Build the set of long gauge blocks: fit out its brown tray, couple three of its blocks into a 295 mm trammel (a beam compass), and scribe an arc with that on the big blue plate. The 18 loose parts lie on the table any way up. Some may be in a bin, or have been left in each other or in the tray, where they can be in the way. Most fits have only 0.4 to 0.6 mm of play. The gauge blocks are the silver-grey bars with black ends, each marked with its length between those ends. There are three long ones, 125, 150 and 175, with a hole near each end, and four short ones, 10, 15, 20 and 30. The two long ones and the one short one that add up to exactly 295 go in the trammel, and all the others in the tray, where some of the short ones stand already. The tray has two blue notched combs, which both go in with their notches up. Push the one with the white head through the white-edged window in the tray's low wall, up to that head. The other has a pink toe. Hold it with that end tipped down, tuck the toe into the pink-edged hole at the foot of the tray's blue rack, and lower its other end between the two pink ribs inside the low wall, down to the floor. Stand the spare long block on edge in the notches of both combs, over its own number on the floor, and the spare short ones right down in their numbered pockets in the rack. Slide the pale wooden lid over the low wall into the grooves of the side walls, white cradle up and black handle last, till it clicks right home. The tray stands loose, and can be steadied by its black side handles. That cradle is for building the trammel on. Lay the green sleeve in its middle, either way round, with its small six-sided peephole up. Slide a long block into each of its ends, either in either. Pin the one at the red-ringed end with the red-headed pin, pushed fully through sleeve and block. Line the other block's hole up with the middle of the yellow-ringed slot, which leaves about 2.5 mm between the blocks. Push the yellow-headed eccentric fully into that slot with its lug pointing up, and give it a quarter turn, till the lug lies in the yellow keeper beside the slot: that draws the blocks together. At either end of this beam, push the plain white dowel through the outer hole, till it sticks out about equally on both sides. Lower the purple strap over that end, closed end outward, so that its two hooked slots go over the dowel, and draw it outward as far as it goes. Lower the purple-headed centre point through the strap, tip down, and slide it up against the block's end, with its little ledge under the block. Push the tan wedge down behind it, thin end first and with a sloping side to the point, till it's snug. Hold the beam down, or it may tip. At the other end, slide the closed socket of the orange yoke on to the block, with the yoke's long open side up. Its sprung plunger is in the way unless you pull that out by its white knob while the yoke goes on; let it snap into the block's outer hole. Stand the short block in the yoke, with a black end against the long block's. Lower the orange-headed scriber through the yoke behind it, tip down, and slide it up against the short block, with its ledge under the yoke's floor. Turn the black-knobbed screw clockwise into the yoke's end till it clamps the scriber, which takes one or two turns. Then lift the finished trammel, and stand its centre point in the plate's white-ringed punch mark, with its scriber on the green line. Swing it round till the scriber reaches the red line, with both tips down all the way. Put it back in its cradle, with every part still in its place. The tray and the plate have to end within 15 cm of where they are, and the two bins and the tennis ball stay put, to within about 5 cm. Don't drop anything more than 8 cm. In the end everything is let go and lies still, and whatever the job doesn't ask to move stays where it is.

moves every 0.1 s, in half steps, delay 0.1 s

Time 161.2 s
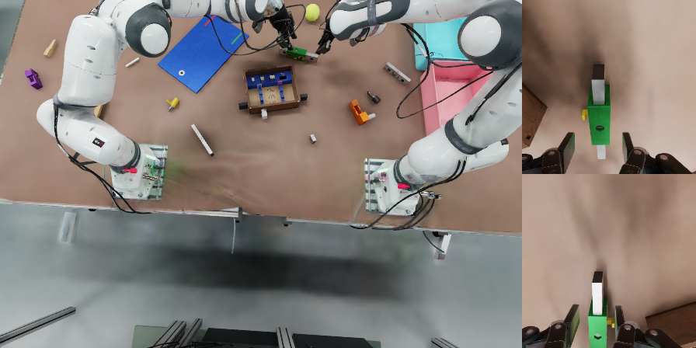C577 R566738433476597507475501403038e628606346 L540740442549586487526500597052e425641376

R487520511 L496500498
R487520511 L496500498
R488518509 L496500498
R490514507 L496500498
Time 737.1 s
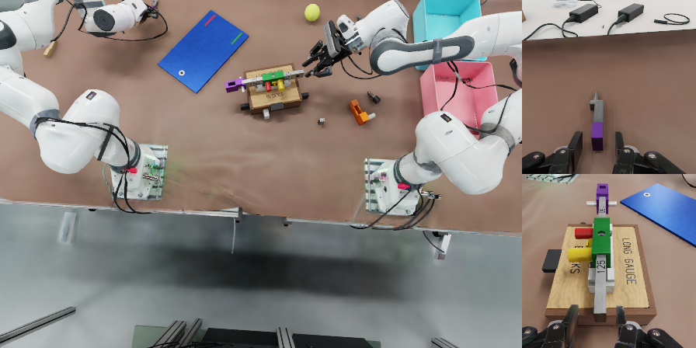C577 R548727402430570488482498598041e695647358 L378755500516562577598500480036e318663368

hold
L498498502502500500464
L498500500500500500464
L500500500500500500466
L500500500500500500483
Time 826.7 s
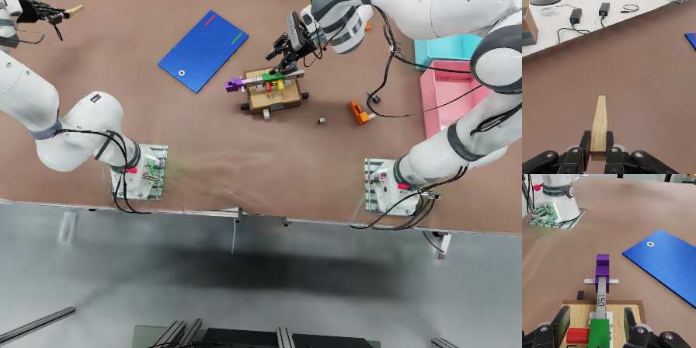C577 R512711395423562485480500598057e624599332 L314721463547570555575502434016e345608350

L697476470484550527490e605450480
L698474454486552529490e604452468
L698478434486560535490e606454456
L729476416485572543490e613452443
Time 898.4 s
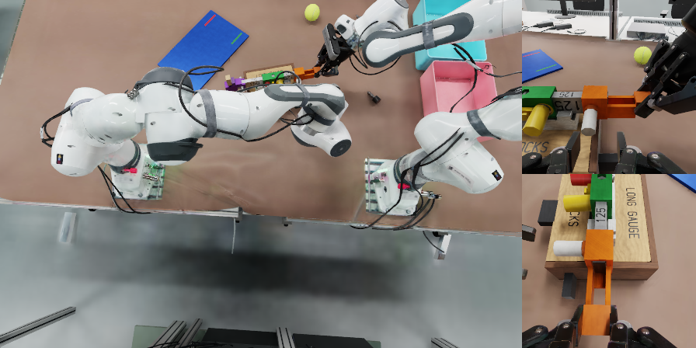C577 R560734404450586491480499598026e674616350 L549728382482550584598500521040e454639311

R496500498 L504502502
R496500498 L504502502
R496500498 L504500502
R496500498
R496500498
R496500498
R496500498
R496500498
R496500498
R496500498500500500522
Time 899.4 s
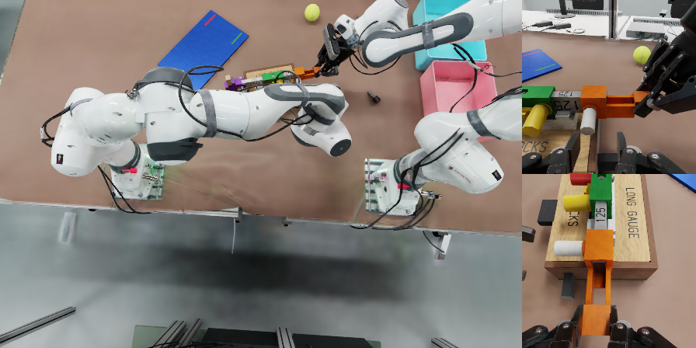C577 R560734404450586491480499598026e674616350 L549728383482551584598500520040e454639311

R496500498500500500522
R496500498500500500522
R500502498498500500514
R508504500
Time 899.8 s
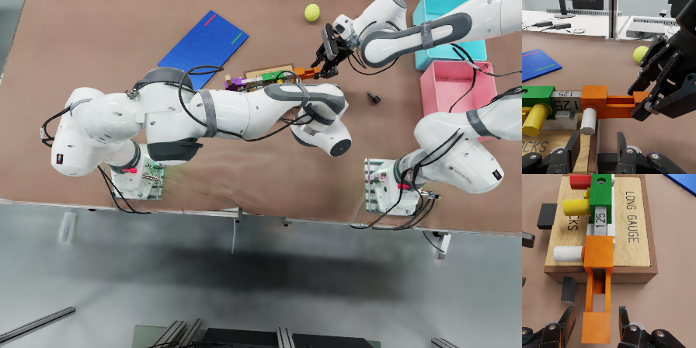C577 R558733404450586491480499598047e673616351 L549728383482551584598500520040e454639311

R514506501
R514504501
R510502499
R508500498
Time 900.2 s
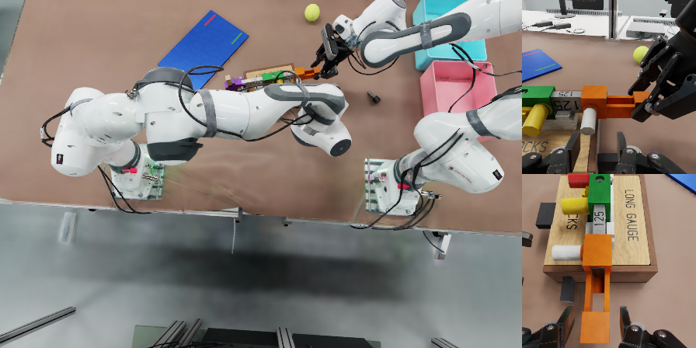C577 R559734404450586491481500598048e673616351 L549728383482551584598500520040e454639311

R506498498
R504498496
R502498494
R498498494
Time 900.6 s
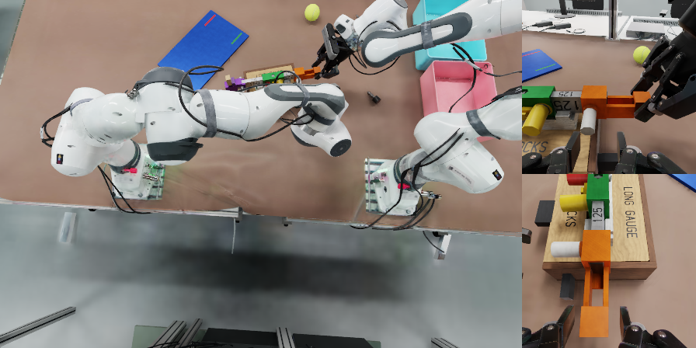C577 R560734405450586491481500598048e673616351 L549728383482551584598500520040e454639311

R498496494
R496498496
R498498496
hold
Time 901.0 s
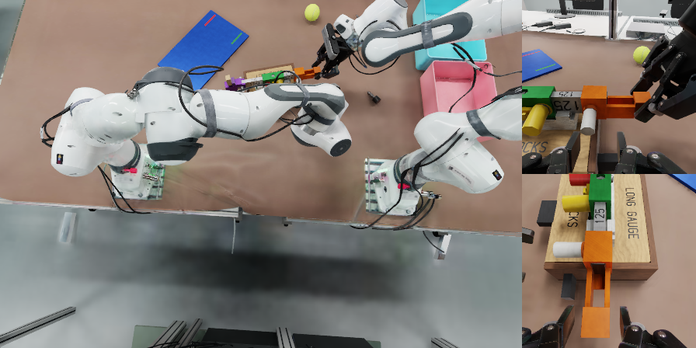C577 R560734404450586490480500598048e673616351 L549728383482551584598500520040e454639311

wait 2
L483500487492512502500
L464500472480526505500
L441498459472536508500
L415490449467542510500
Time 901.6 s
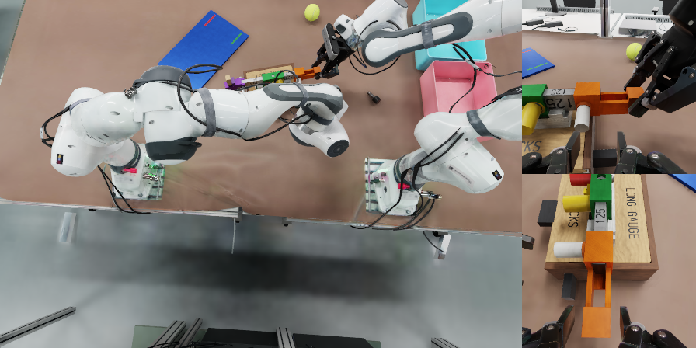C577 R560734404450586490480500598048e673616351 L551729382489553584599500513040e452636311

L398480440467546510500
L390478434467548510500
L388482431468550508500
L390486430470550508500
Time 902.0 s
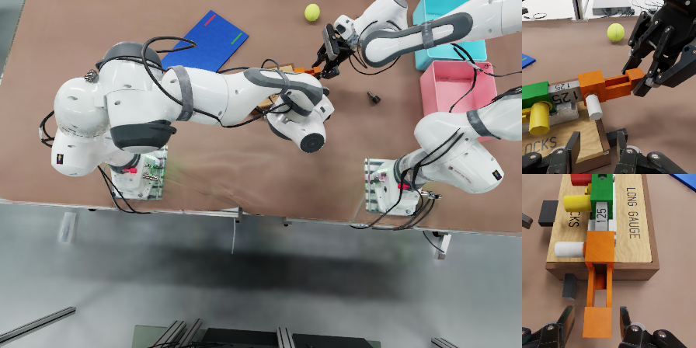C577 R560734404450586490480500598048e674616351 L543728377505563577599504490040e441620313

L392488432474552506500
L394486434478552503500
L398486436482554501500
L398482438484552499500
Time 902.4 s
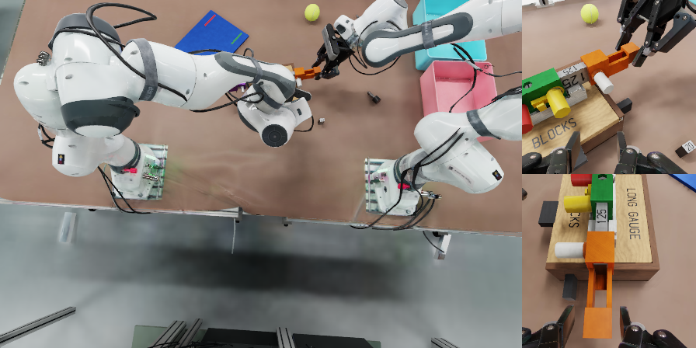C577 R560734404450586490480500598048e674616350 L533728369524571566593503463040e427607316

R514474505 L419482455488536499500
R529448508 L440482470492518498500
R530448506 L463482482496504496500
R528434504502500498490 L479486487
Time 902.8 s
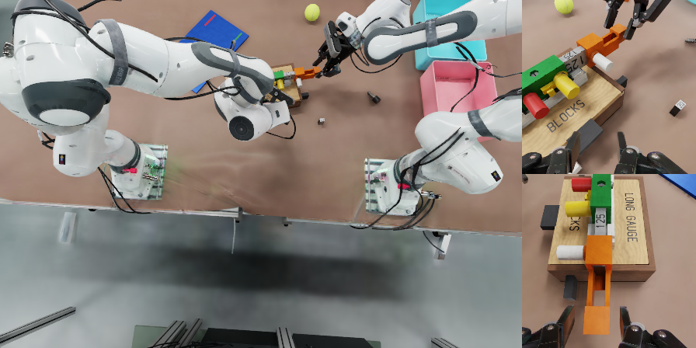C577 R561730405449586490480500598048e676615348 L524727363535574557584502445040e417601319

R520428499500500498490 L485490491
R512418495500500498491 L487490491
R509412487500500494500 L488490493
R509410481500500492500 L490488493
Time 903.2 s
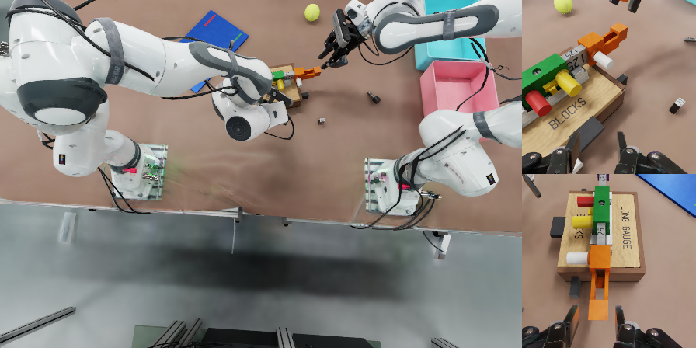C577 R563718405448585491480498598038e681613341 L523727363536575556584501445040e416600319

R509424481499502490500 L494490494
R512442459499506482500 L496494498
R512460439500508474500
R512478437500508472500
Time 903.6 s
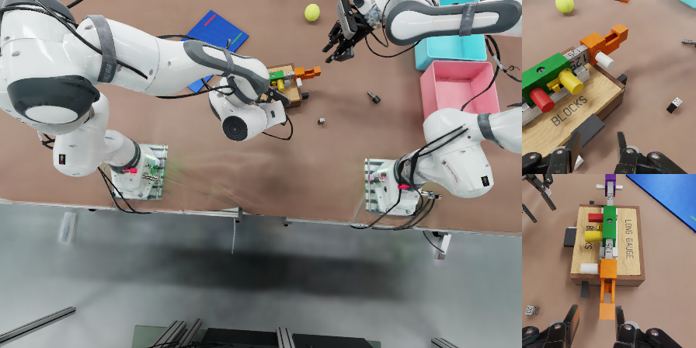C577 R564705401451587491479498598038e683610332 L522726362537575556584499445040e414599319

R518498427504508466500 L502504504
R524516426506508460500 L502502504
R529526422507510455500 L502502504
R527528450510508461500 L502502504
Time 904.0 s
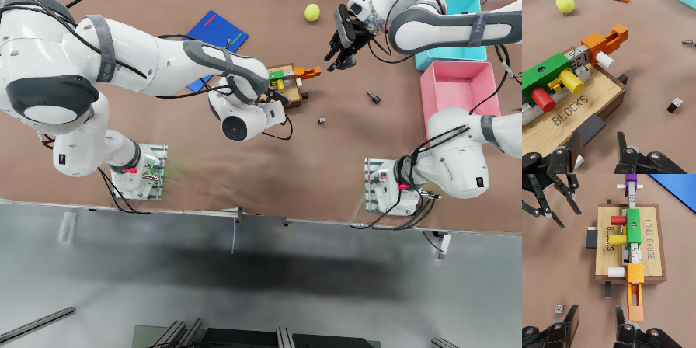C577 R564700387460591490479501598038e683606324 L521725362537574556584500446040e414599319

R527526452512508461500 L504502502
R529524450512508461500 L504502502
R528520438513510457500 L504502502
R523516457512510465500 L504502502
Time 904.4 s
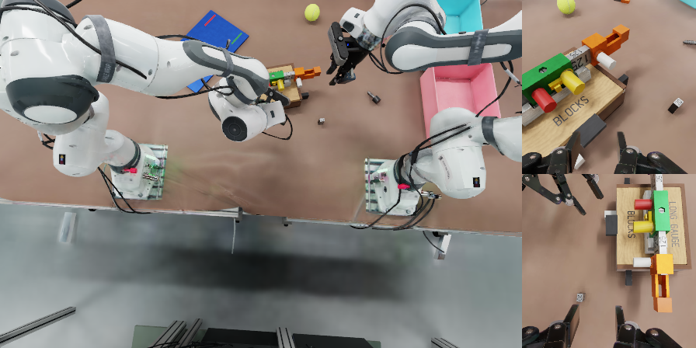C577 R566702375474596492481502598038e681603318 L521725362536574556584500446040e414599319

R521526457512508465500 L504502502
R523536457512508465500 L504502502
R522538465512508467500 L504502502
R517560479512508473500 L504502502
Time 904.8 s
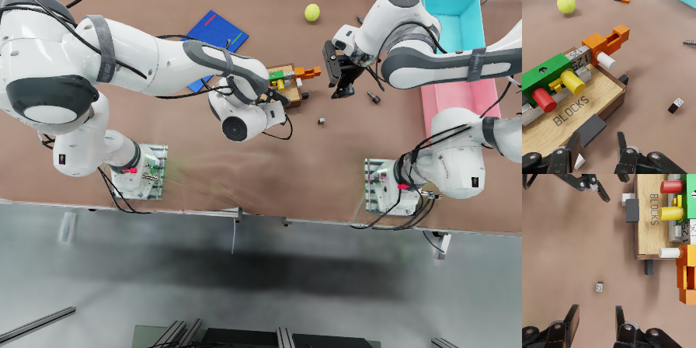C577 R568704364487599494482503598038e679601315 L521725362536574556584500446040e414599319

R514580493513506477500 L504502502
R510584505513506481500 L504502500
R505594516511506485500 L504502500
R501600522511506489500 L504502500
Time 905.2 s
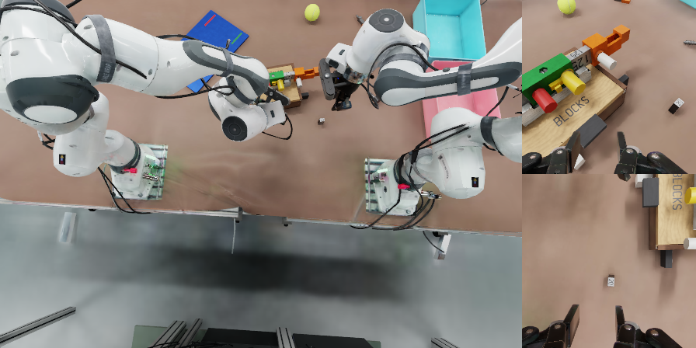C577 R570713358495600496483503599038e675599314 L521725362536574556584500446040e414599319

R500602528510504491500 L504502500
R500586528510504493500
R498576526510502493500
R495566524510502493500
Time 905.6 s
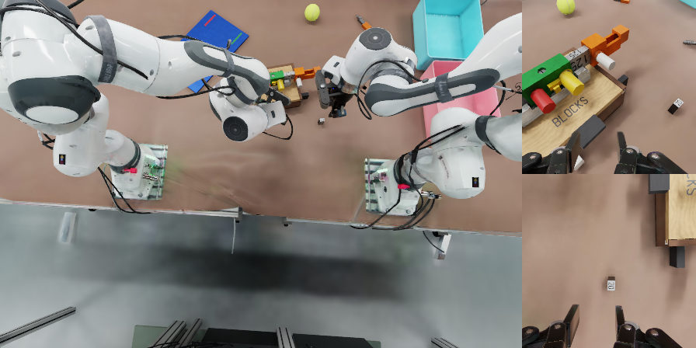C577 R570725358497600497485503599038e666596316 L522726362536574556584500446040e414599319

R495558522508500494500
R495552522508500494500
R495546522508500494500
R495540520508500496500
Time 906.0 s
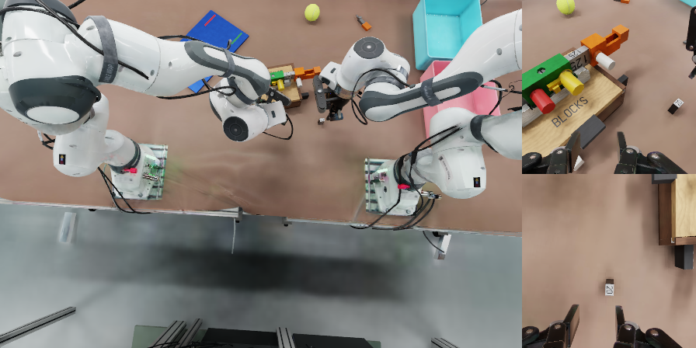C577 R570732358497600498486502599038e658594317 L522726362536574556584500446040e414599319

R495536518506500496500
R495534516506500496500
R495532516506500496500
R495532516
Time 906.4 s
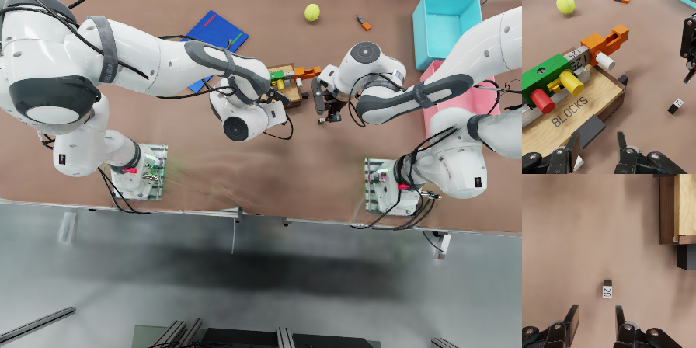C577 R570736359498600499486501599038e653594318 L522726362536574556584500446040e414599319

R495528514
R495522514
R495516512
R493512512
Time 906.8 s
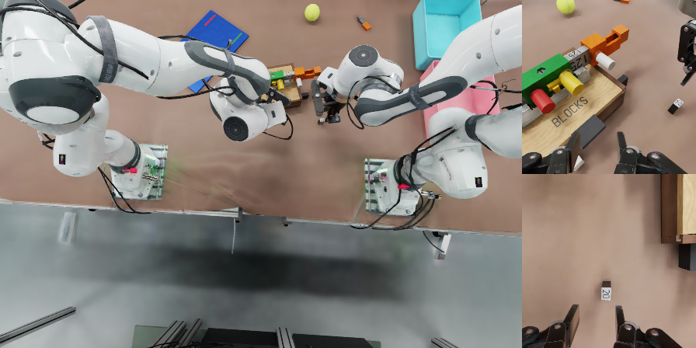C577 R571738359499600500486500599038e650593318 L522726362536574556584500446040e414599319

R493512512
R493510512
R495510512
R497508512
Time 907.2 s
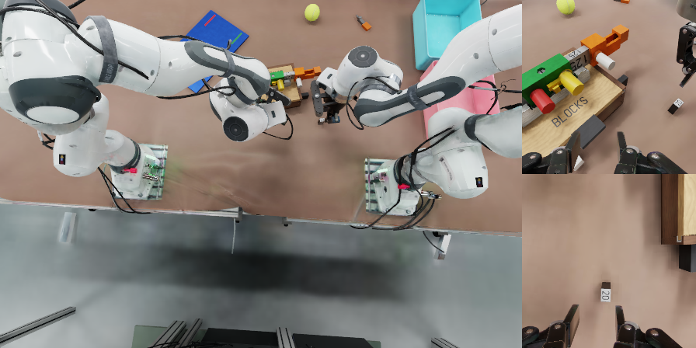C577 R570739359499600500486500599038e649593318 L522726362536574556584500446040e414599319

R497502512
R497500510
R496498506
hold
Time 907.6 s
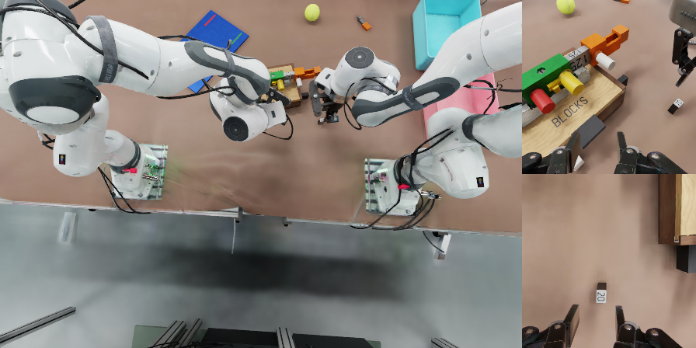C577 R570740361500600501485499599038e646593318 L522726362536574556584500446040e414599319

hold
R502498496
R502498496
R502498496
R502498496
R502498496
R502498496
R502498496
R502498496
R504520496498502502500
R504538496498504502500
R504544498
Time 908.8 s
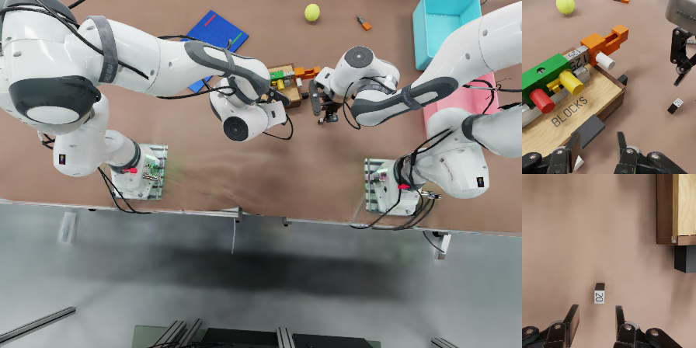C577 R570740361499600501487499599038e645593318 L522726362536574556584500446040e414599319

R506552502
R504552506
R505548510504496496500
R505544510506496496500
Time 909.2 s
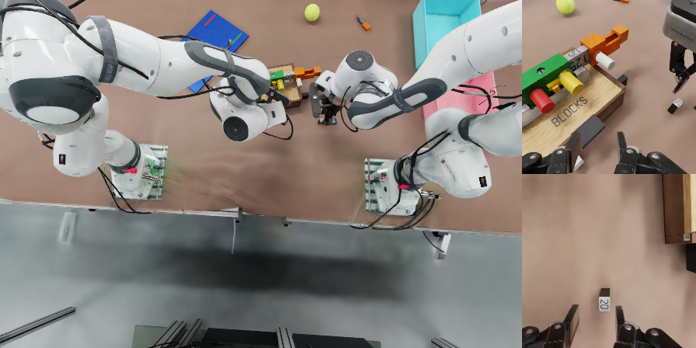C577 R570745360497600498490502599038e639593318 L522726362536574556584500446040e414599319

R505534512506496496500
R505530514506496496500
R505526514506494498500
R505526514506494498500
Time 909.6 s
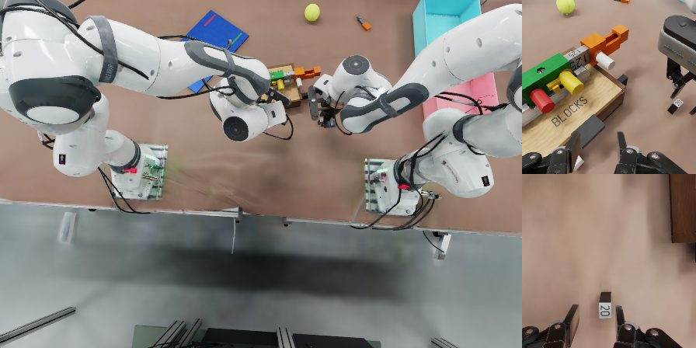C577 R570749359498600498490502599038e631593316 L522726362536574556584500446040e414599319

R505528514506494498500
R505524514506494498500
R505518512508494496500
R505514512508494496500
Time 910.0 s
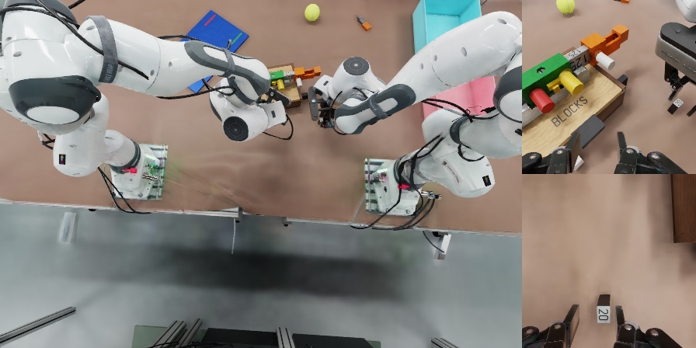C577 R570752360498600498490502599038e626594315 L522726362536574556584500446040e414599319

R500510508506494496500
R500506508506496498500
R500506508506496498500
R500506508504496498500
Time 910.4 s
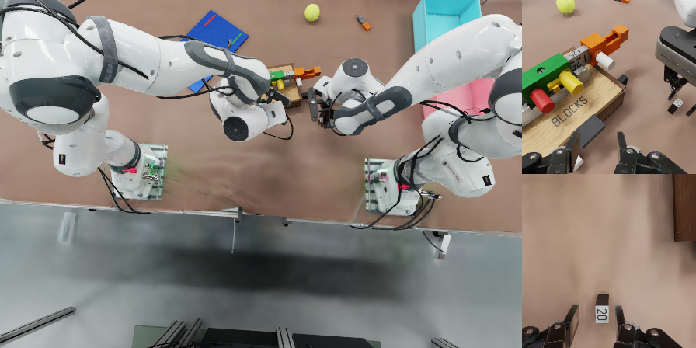C577 R570752360498600499489501599038e624594314 L522726362536574556584500446040e414599319

R502506506
R502504504
R500502504
R498500502
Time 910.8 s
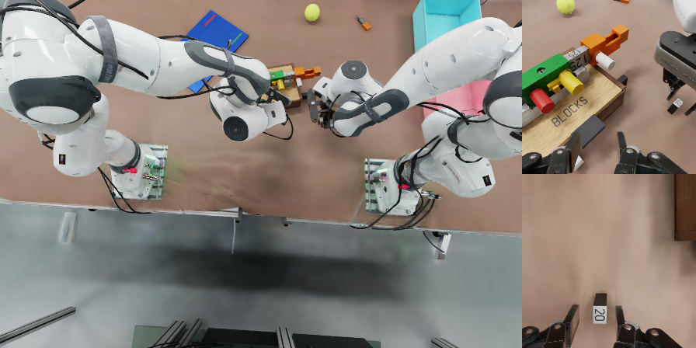C577 R571753361500600500488500599038e622594313 L522726362536574556584500446040e414599319

R496498502
R496498500
hold
hold
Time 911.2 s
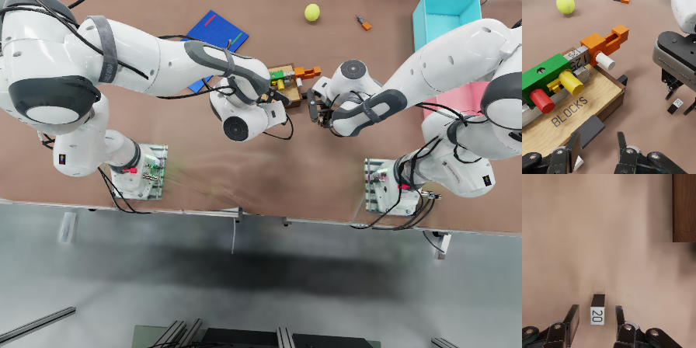C577 R570753361499600501487499599038e621594313 L522726362536574556584500446040e414599319

hold
R502498498500500500462
R502498498500500500462
R502498498500500500463
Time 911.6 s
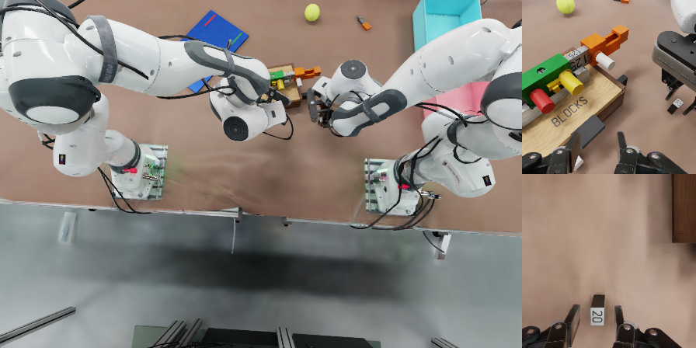C577 R570753361499600501488499599030e621594313 L522726362536574556584500446040e414599319

R502498498500500500478
R502498498500500500487
R502500498500500500487
R502498498500500500487
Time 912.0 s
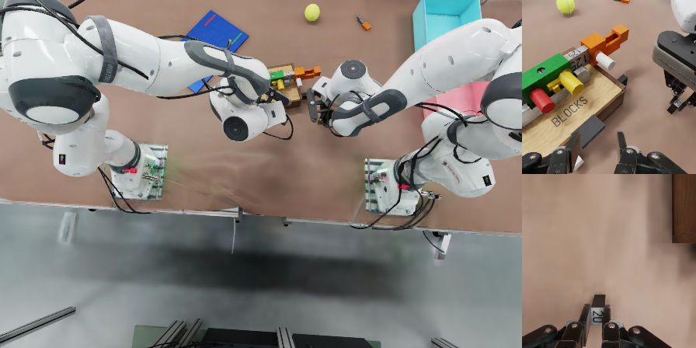C577 R570753361499600501487499599013e621594313 L522726362536574556584500446040e414599319

hold
hold
hold
hold
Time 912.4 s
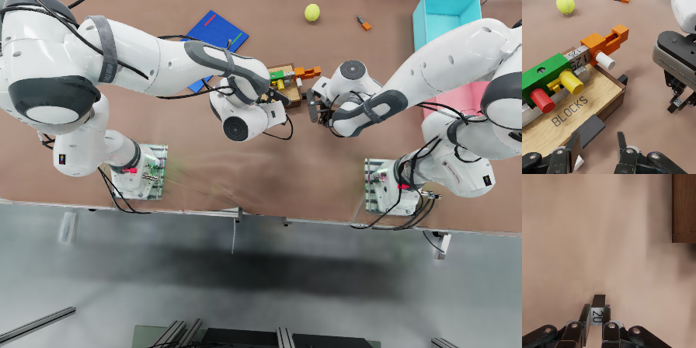C577 R570753361500600501487499599013e621594313 L522726362536574556584500446040e414599319

R500500496
R498500494
R498500494
R498500494
R498500494
R500500494
R500500496
hold
